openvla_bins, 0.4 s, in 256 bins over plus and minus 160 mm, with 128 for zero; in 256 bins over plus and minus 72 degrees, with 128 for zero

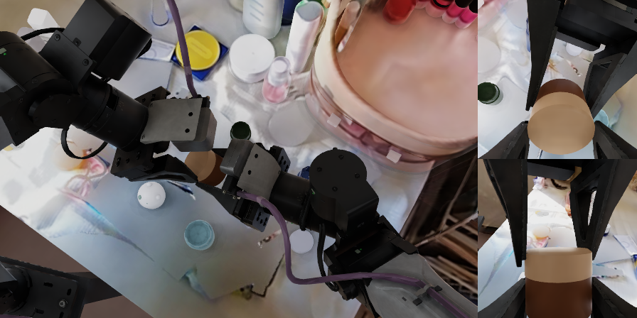R -35 15 558, -89 -30 36, 38 -90 19, 43. L -62 1 538, 64 40 65, -12 89 -43, 44. Camera 704, 0 -26 -97

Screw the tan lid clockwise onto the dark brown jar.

128 127 128 128 128 128 0 127 127 129 121 123 120 0
